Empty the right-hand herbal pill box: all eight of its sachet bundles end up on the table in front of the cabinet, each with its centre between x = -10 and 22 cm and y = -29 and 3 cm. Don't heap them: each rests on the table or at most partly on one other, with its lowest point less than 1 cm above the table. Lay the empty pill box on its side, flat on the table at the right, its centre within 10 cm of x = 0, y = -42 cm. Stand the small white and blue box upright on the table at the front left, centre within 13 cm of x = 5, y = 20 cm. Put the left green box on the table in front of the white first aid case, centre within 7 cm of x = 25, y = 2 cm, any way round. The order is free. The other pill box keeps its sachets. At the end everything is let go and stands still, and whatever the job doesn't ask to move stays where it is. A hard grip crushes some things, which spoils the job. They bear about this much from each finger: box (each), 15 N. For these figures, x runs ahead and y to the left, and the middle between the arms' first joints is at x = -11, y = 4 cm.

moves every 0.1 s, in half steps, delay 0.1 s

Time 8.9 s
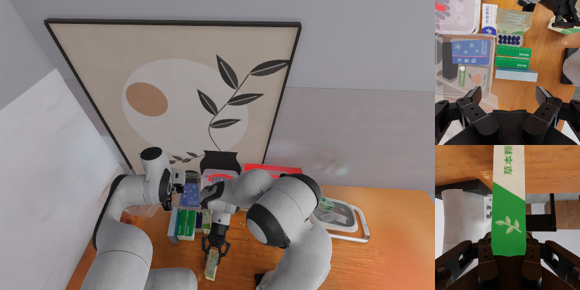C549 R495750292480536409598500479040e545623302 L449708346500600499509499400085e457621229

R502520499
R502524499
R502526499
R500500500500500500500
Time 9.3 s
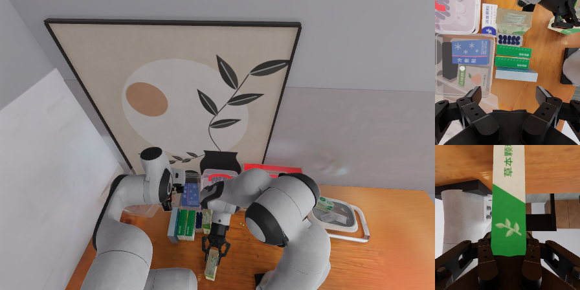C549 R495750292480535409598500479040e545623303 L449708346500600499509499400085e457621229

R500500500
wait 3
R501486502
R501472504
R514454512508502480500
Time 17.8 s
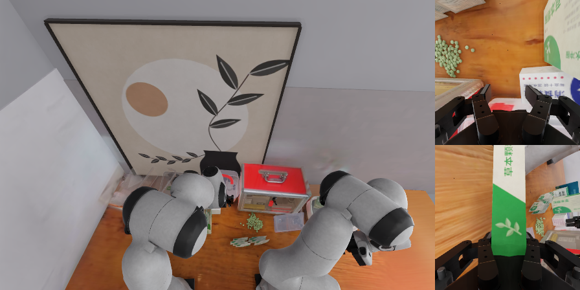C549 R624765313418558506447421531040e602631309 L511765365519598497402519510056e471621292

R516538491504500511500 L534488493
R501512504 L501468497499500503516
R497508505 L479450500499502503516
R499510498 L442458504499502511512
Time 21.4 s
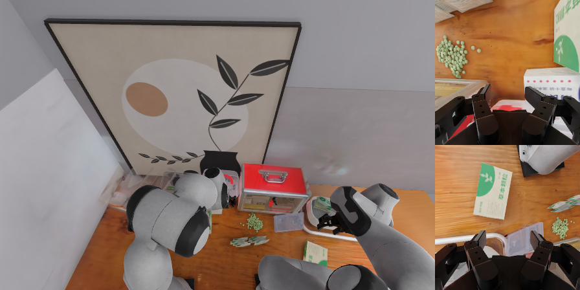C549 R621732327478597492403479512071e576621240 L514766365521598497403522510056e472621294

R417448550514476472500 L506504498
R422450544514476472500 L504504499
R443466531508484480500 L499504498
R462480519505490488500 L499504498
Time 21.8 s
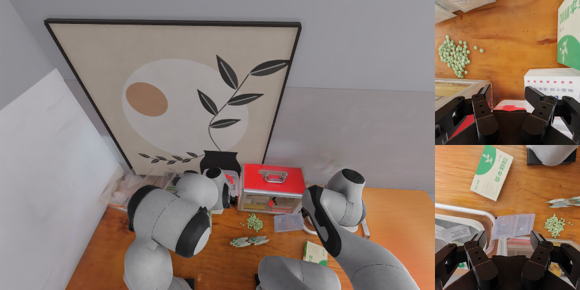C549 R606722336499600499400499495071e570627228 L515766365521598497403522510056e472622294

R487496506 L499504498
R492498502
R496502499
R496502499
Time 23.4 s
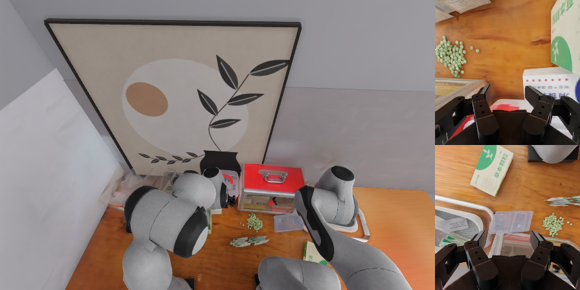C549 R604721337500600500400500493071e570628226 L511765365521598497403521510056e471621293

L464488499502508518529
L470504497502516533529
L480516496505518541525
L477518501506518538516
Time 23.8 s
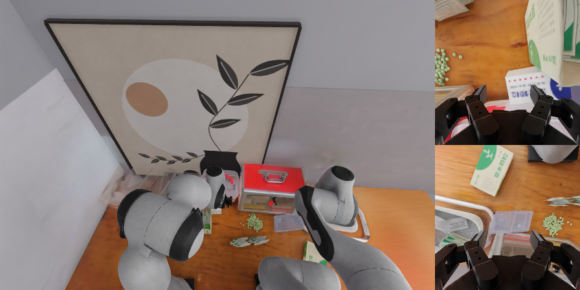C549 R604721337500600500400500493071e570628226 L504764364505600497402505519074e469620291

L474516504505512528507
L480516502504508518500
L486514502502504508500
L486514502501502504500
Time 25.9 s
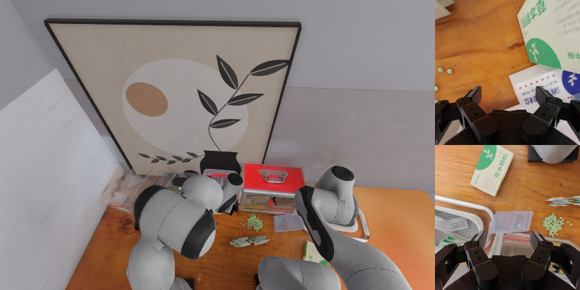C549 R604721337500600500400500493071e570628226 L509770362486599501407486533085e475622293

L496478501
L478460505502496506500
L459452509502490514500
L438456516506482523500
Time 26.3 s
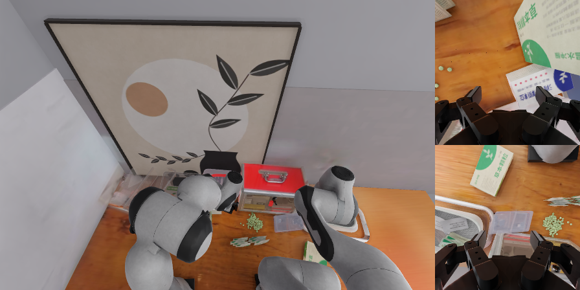C549 R604721337500600500400500493071e570628226 L504763363482598502406482529085e473621291

L432466518507476527500
L420478518507476529500
L411484516505478528500
L409490513504480526500
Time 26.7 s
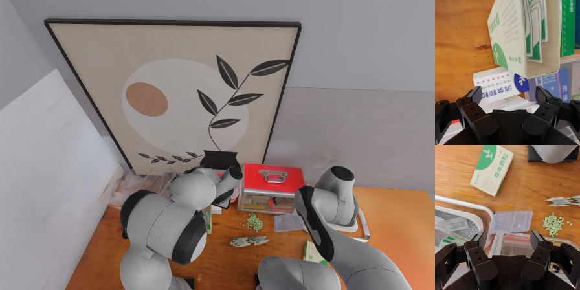C549 R604721337500600500400500493071e570628226 L488759366462592500408462512085e470620290

L414494513504480524500
L433500507501488516500
L449504504501494508500
L458506501
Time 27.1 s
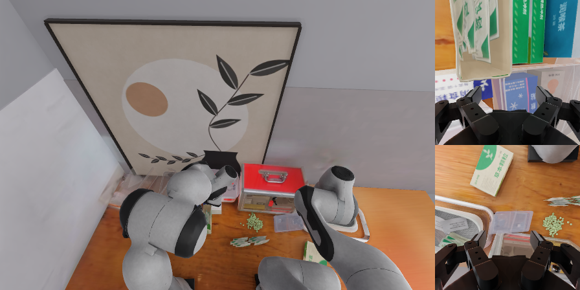C549 R604721337500600500400500493071e570628226 L474759367451587497413451503085e470620292

L460510500
L475512500
L487510500
L498508501
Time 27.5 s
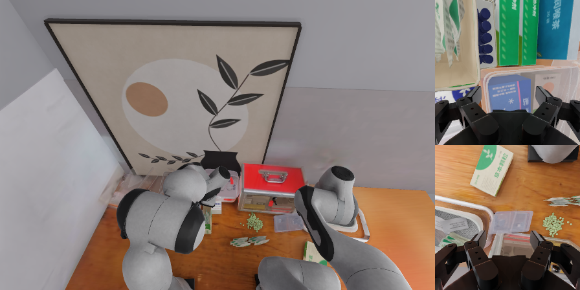C549 R604721337500600500400500493071e570628226 L467761367451587497413451502085e469620293

L496506501
hold
hold
hold
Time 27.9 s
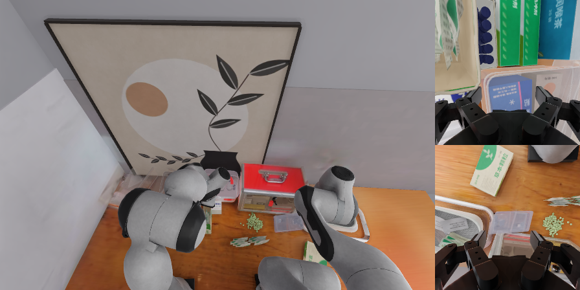C549 R604721337500600500400500493071e570628226 L467762367451587497413451502085e469621294

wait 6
L506500500500502500500
L513500502
L523500501500506500500
L530500503500508500500
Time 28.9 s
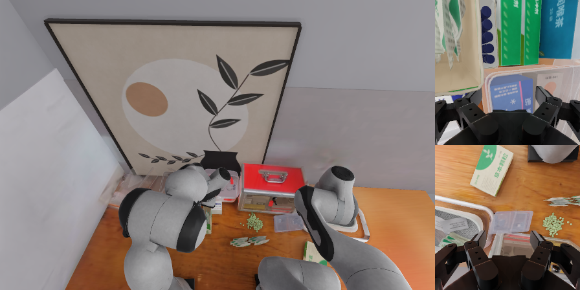C549 R604721337500600500400500493071e570628226 L469762368451587499413451503085e470621294

L534498501500510500500
L531498505500508500500
L528500503498508501500
L528500503497508499500
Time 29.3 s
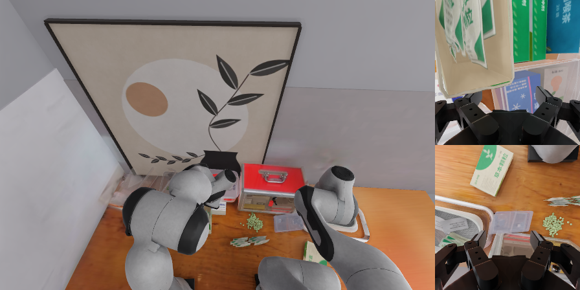C549 R604721337500600500400500493071e570628226 L474762368451587502413451509085e471621293

L521500501
L515498501
L506498500
L506500500
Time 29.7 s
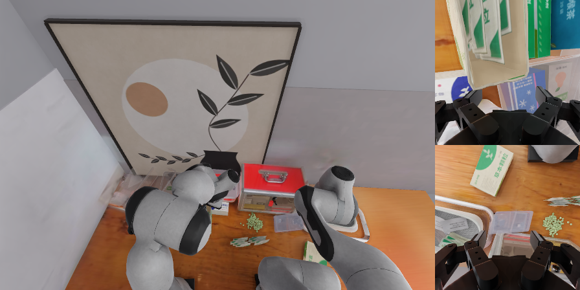C549 R604721337500600500400500493071e570628226 L477762368451587503413451511085e472622294

L506500498
L506500498
L504500499
hold
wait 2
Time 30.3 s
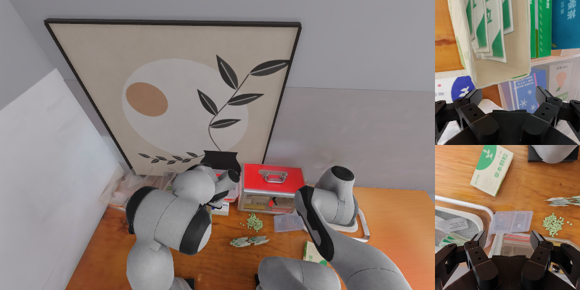C549 R604721337500600500400500493071e570628226 L478763368451587502413451511085e473622294

hold
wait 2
L504488501
L506476500500502500500
L541480497498502480487
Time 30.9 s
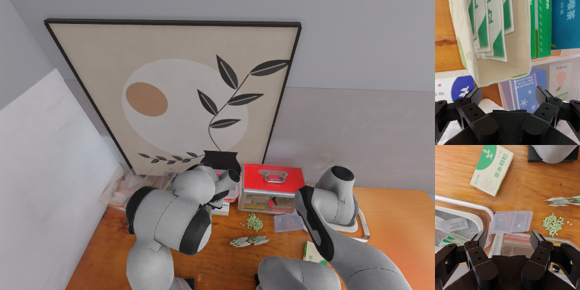C549 R604721337500600500400500493071e570628226 L479762368451587502413451512085e472621293

L570492494495500459487
L572508494495498451491
L561516493493500454500
L544528494494500456500
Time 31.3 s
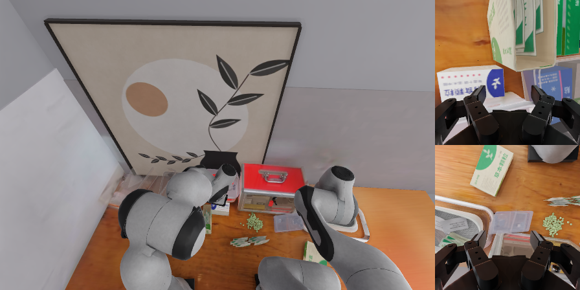C549 R604721337500600500400500493071e570628226 L492761368477597499404477513072e469620291

L528534495495500459500
L514532498499500477500
L516522497499500492500
L524510490
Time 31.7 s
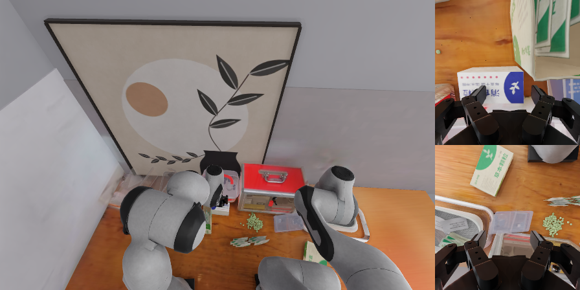C549 R604721337500600500400500493071e570628226 L497768367499600496401500513072e469621294

L525506486496500501500
L525500479496502501500
L524498475496502501500
L521498474496502501500
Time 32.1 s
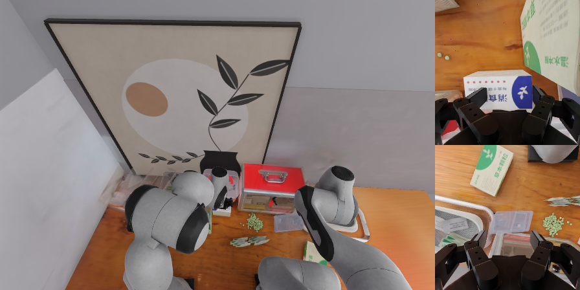C549 R604721337500600500400500493071e570628226 L503769363499600494401500514072e471622295

L519498473
L514498479
L508498485498500501500
L500486494
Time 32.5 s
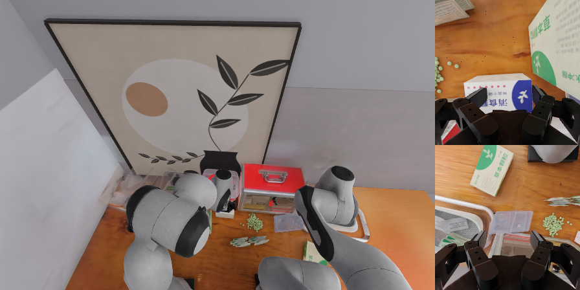C549 R604721337500600500400500493071e570628226 L506769359498600492401499515072e471621293

L499476496
L498456501
L494444502
L494424506504498501500
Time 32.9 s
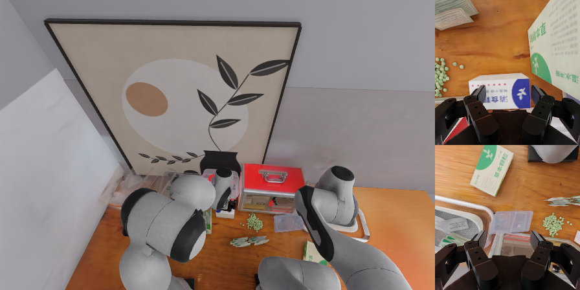C549 R604721337500600500400500493071e570628226 L507763359498600491401500515072e469619289

L495410512506498500500
L497406511506498500500
L497410511504498501500
L499438509
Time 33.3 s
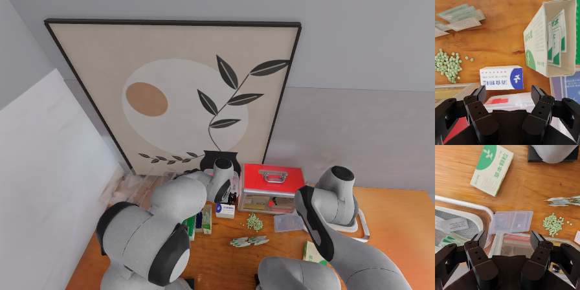C549 R604721337500600500400500493071e570628226 L507743362499600496401500514072e461615279

L497458505
L496486501
L496494499
L497498499
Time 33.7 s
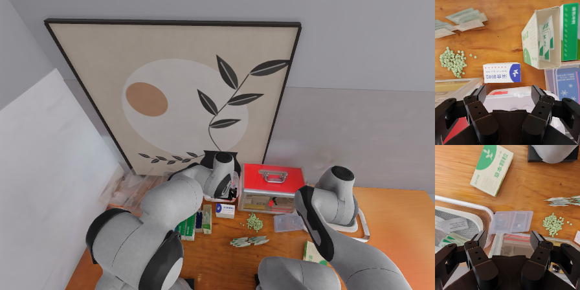C549 R604721337500600500400500493071e570628226 L507738362499600496401500513072e459614275

L497496499
L497496499
L496496501
L497498499
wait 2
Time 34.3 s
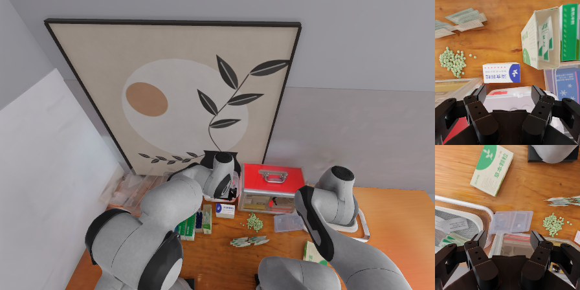C549 R604721337500600500400500493071e570628225 L506738362499600496401499513072e458614274

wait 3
R477502499501492502500 L483476499
R451502499501484502500 L466452499
R411502499500474500500 L437414493
R391502500499468498500 L420398488
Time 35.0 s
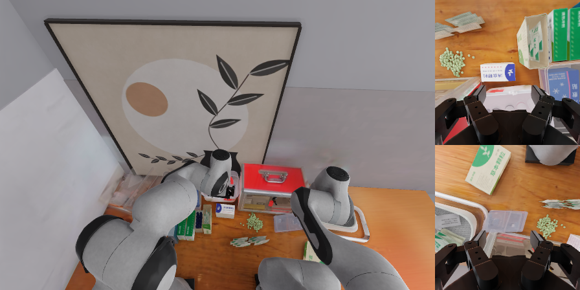C549 R597721337500600500401500484071e572630223 L502731362499600496401499513072e455614269

R379504502500466500500 L411394485
R382504500501468502500 L411400485
R387504501500466500500 L413404486
R385504502500466500500 L414402488500500500500
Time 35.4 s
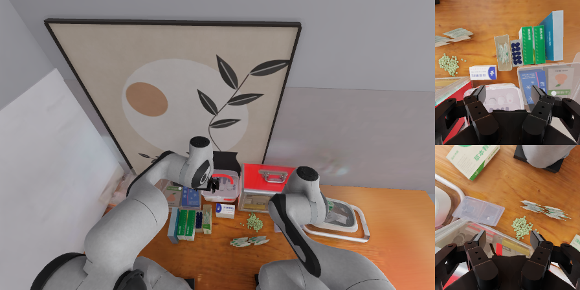C549 R569722337500600500411500455071e580633221 L481706359499600497401499513072e443615251

R383504502500466500500 L417396485
R385504502500466500500 L421392484500498500500
R385508508500464500500 L431388482500496500500
R387512514498462501500 L436384483500496500500
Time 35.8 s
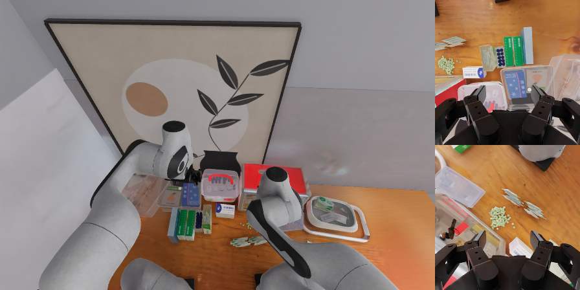C549 R547723337500600500424500435071e586629229 L466686356499600497401499511072e438618241

R392526531498458501500 L445380480500494500500
R396534542500454500500 L451378478502494499500
R409548557500450500500 L459376478502492499500
R417556563500448500500 L463374476500490500500
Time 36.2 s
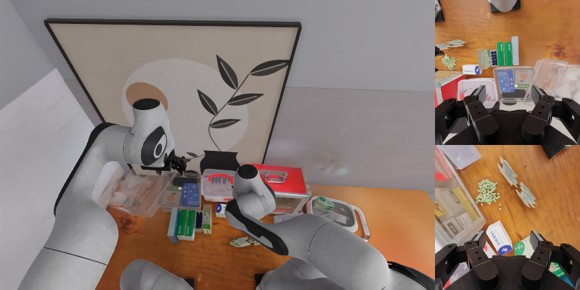C549 R522730345500600500455500411071e580618253 L453657351500600500400500505072e438620237

R426556568501450502500 L466372480500490500500
R429554565500452500500 L469370481500490500500
R450536546498466501500 L471376482499490498500
R468524531498478501500 L470380480499490498500
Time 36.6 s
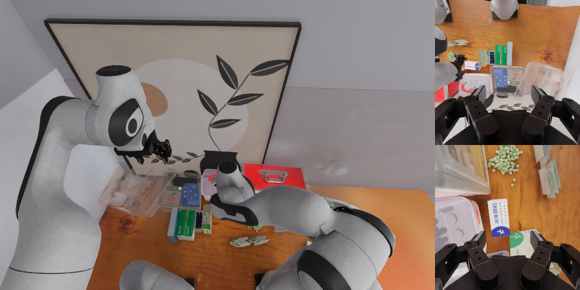C549 R507741357500600500487500401071e567614274 L446630345500600501400500496072e440618241

R490506514501490502500 L482414489499494498500
R495502504 L489444493500496500500
R499502498 L498480501
L499494503
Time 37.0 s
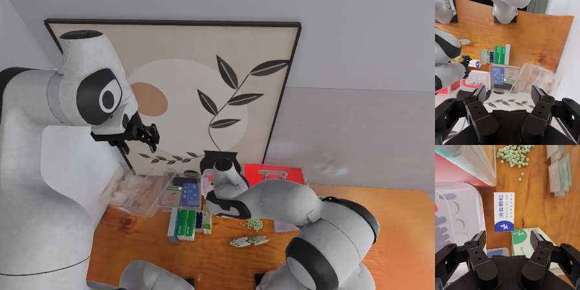C549 R506742359499600500491500400071e564614279 L443617343500600502400500492072e442616247

hold
hold
hold
hold
hold
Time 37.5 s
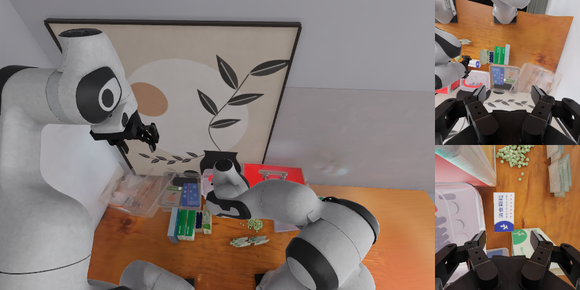C549 R506742359499600500491500400071e564614279 L443617344500600501400500492072e442616247

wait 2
R503516503508500498500
R508530504516500497500
R514554504528502495500
R519566506537502496500
R520574508539500496500
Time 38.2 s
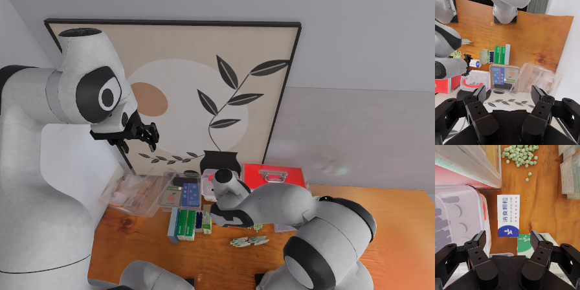C549 R508749360501599514490514402071e563614281 L443617344500600501400500492072e442616247

R518574509534502495500
R511568513522502497500
R505576509516500499500e467526593
R503584497504500501500e465532593
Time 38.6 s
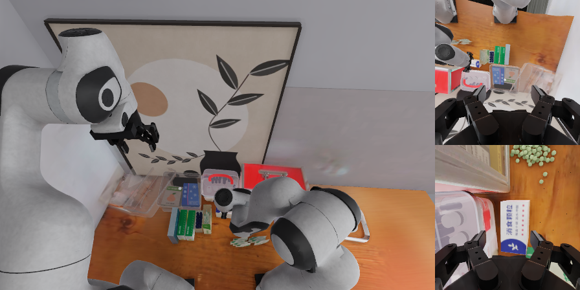C549 R511762360504595532490532406071e557617292 L443617344500600501400500492072e442616247

R502578499498500501500e467534586
R495542491482500502500
R493508477468500504500
R497500465459500505500
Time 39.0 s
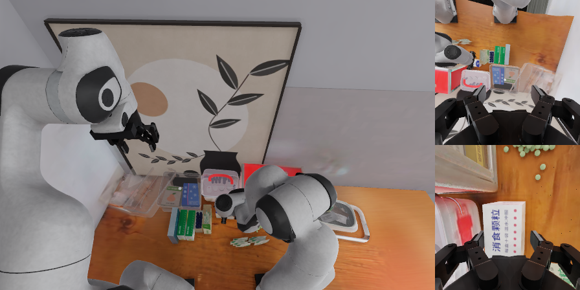C549 R510773358503597523489523403071e554621304 L443617344500600501400500492072e442616247

R502510460453498505500
R498522469461498504500
R496528476470498505500
R494522487485500505481
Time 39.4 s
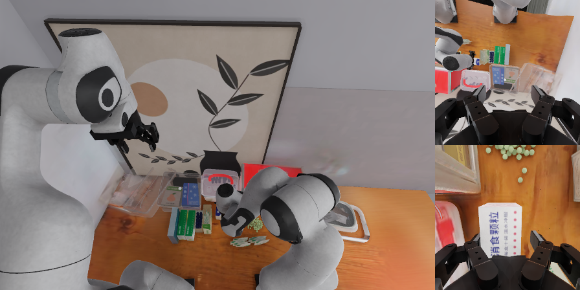C549 R511775353501600503489504401071e555621304 L443617344500600501400500492072e442616247

R497512499498500501481
R498502501502500499485
R500502500500500500494
hold
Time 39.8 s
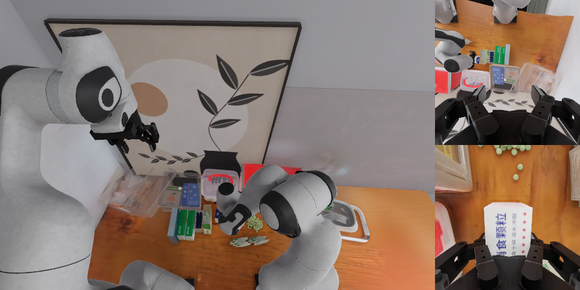C549 R510777352500600500489500401052e556622307 L443617344500600501400500492072e442616247

hold
hold
hold
hold
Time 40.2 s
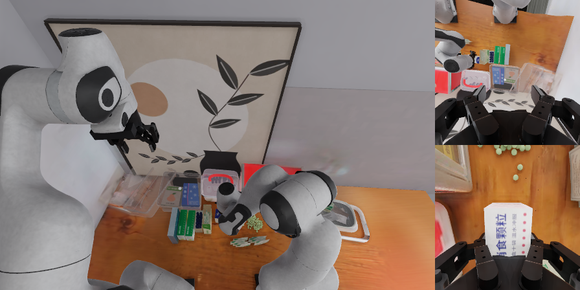C549 R510778352500600500489500401052e556623307 L443617344500600501400500492072e442616247

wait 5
R500502500
R501504502
R501504502499502498500
R501506502501504497500
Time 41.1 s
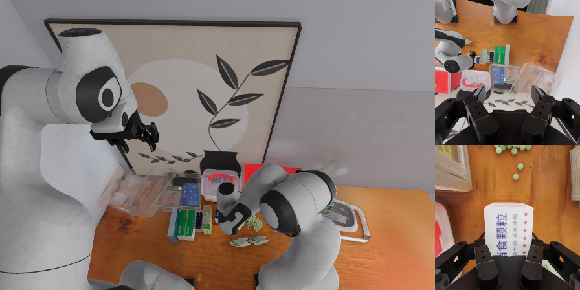C549 R510778353500600499489499401052e556623308 L443617344500600501400500492072e442616247

R501504502
R500506500
R500508500
R500508500
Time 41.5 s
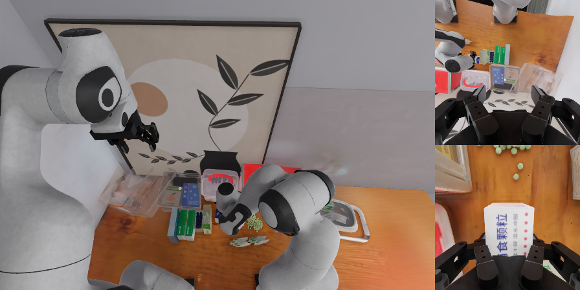C549 R510779353500600500488500401052e555623309 L443617344500600501400500492072e442616247

R500508500
R500506500
R500508500
R500508500
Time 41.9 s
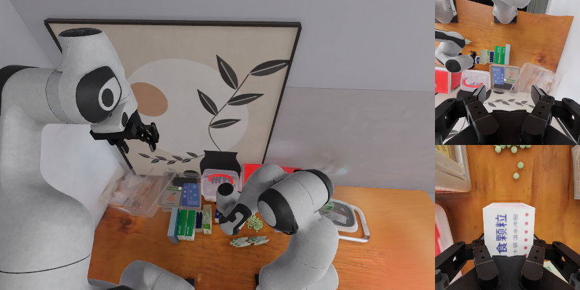C549 R510779353500600500488500401052e555624309 L443617344500600501400500492072e442616247

R502508499
R502510499
R502510499
R502512499
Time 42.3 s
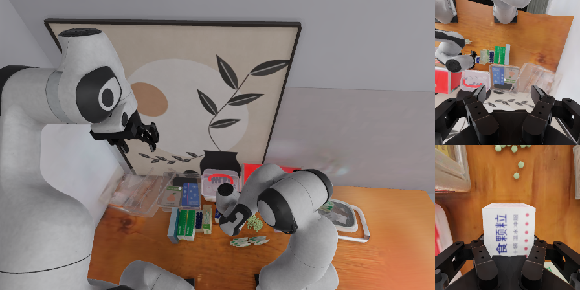C549 R510780353500600500488500401052e555624310 L443617344500600501400500492072e442616247

R500500500
hold
hold
hold
